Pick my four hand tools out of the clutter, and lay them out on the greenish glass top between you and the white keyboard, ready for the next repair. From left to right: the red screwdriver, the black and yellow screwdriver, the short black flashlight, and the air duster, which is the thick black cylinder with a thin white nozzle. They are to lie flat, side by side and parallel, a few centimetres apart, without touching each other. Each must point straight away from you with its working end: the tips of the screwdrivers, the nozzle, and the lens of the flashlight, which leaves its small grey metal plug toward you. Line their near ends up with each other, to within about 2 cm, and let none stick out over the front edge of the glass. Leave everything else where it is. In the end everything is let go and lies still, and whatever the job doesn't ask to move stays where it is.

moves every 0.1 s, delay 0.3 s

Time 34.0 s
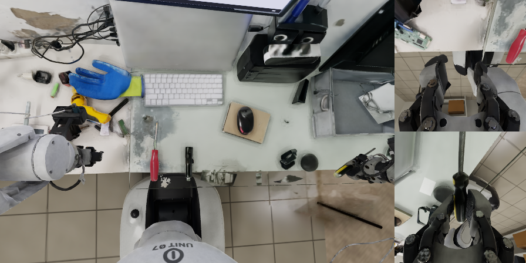C581 R648670239497600505552506415019e619555186 L442660249503600500600497502041e401541209

R464497497500491500490e494492489
R464498500501492500490
R463499499500492499490
R463500499500492499490
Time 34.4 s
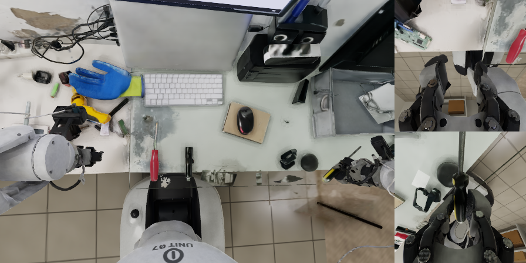C581 R634667237496600504562505422019e615549183 L442660249503600500600497502041e401541209

R463502500500492500490
R463502500500493500490
R463502500501493500490
R463503500500492500490e504504499
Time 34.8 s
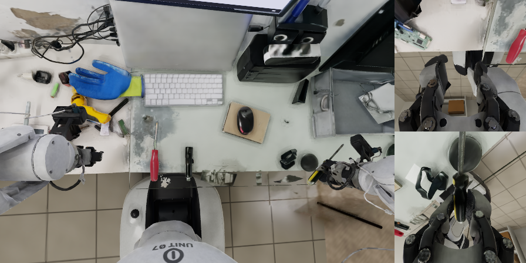C581 R619667236497600503571505429019e613547181 L442660249503600500600497502041e401541209

R463503500500492500490e506506501
R461502502501492500490
R462502501500493500490
R462503501500493500490
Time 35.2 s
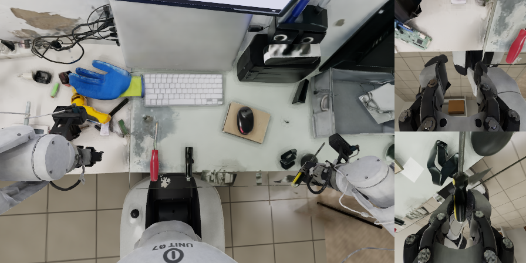C581 R605669236497600503577504437019e614547182 L442660249503600500600497502041e401541209

R462503502500493500490
R461503501500493500490
R461503502500493500490
R461502501499493501490
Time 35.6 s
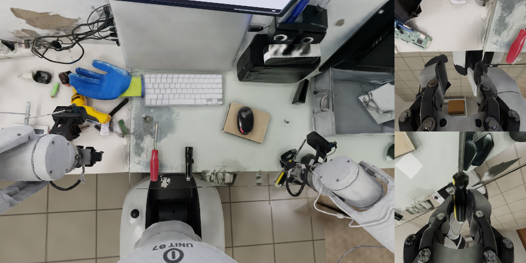C581 R591669236498600504583504444019e616550185 L442660249503600500600497502041e401541209

R461502502499493501490e488496532
R462502502500493500490e479489536
R465502501500492498490
R464501500499492499490
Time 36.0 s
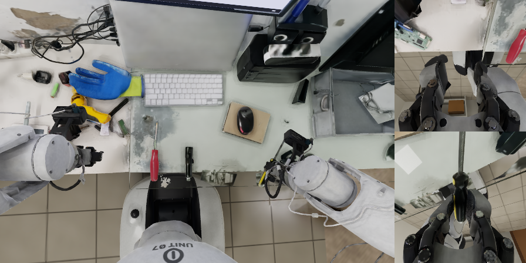C581 R575670237497600504587504451019e617553193 L442660249503600500600497502041e401541209

R463501501499493500490e472491533
R463501502500493500490e465488533
R465500503500493498490
R464500503500493499490
